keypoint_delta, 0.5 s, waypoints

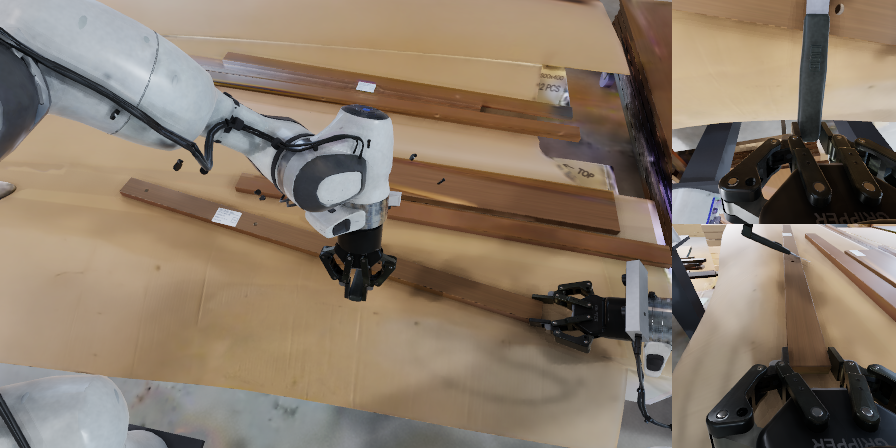R 385 789 346, -84 44 31, 35 0 94, 49. L 31 723 355, -3 94 -35, 98 -5 -21, 28. Camera 812, -1 82 58, 100 1 0

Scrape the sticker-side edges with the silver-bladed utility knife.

R500499500514500537486500463 L424493524445498498499490486
